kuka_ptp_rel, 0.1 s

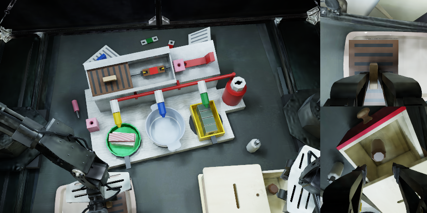R joints 46 -11 33 0 67 -103, -201 -271 129, 1 0 -100, -87 49 -1, 36. L joints -27 6 30 -17 45 65, -201 166 62, -26 -4 -96, -15 99 0, 12. Camera -283 18 805, 42 0 -91, -5 -100 -2

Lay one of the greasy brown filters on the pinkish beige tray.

R: GRIP(35.8)
L: PTP_REL {A1 0.02, A2 -0.01, A3 -0.05, A4 0.04, A5 0.03, A6 -0.02}
L: GRIP(0.0)
